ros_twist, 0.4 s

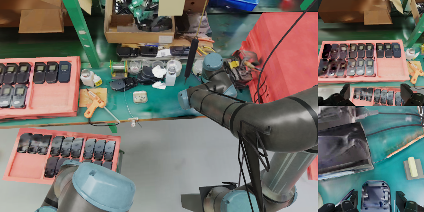R 541 -341 33, 4 -18 -98, -99 14 -7, 67. L 369 538 481, 47 3 -88, 0 -100 -3, 87. Camera 69 -2 1035, 37 -8 -92, -8 -100 5

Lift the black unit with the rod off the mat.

right_twist: {linear: {x: 0.001, y: -0.002, z: -0.010}, angular: {x: 0.00, y: 0.00, z: 0.00}}
right_gripper: {position: 0.068}
left_twist: {linear: {x: 0.000, y: 0.000, z: 0.000}, angular: {x: 0.00, y: 0.00, z: 0.00}}
left_gripper: {position: 0.088}
